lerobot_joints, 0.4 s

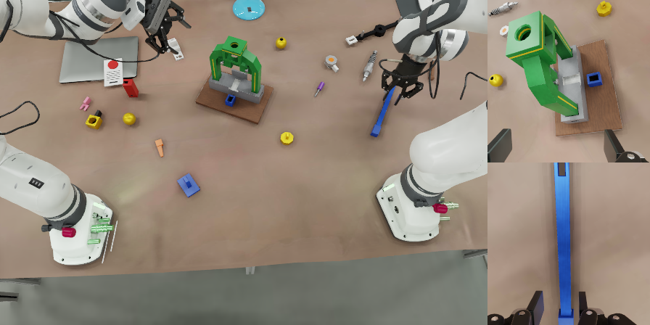R joints 3 -2 -9 -155 10 138 14, 335 -540 79, -24 14 -96, -50 -87 0, 38. L joints -27 1 -2 -128 -50 137 132, 473 164 265, -1 -60 -80, -81 48 -34, 88. Camera -315 14 1057, 41 -2 -91, -6 -100 -1
{"right_j1.pos": 2.5, "right_j2.pos": -1.6, "right_j3.pos": -8.7, "right_j4.pos": -154.7, "right_j5.pos": 9.8, "right_j6.pos": 137.9, "right_j7.pos": 14.2, "right_grip.pos": 43, "left_j1.pos": -27.5, "left_j2.pos": 0.8, "left_j3.pos": -1.8, "left_j4.pos": -128.4, "left_j5.pos": -49.7, "left_j6.pos": 137.1, "left_j7.pos": 132.3, "left_grip.pos": 100}

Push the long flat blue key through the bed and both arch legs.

{"right_j1.pos": 2.7, "right_j2.pos": 1.9, "right_j3.pos": -7.9, "right_j4.pos": -156.1, "right_j5.pos": 12.2, "right_j6.pos": 142.8, "right_j7.pos": 12.6, "right_grip.pos": 43, "left_j1.pos": -27.5, "left_j2.pos": 0.8, "left_j3.pos": -1.8, "left_j4.pos": -128.4, "left_j5.pos": -49.7, "left_j6.pos": 137.1, "left_j7.pos": 132.3, "left_grip.pos": 100}
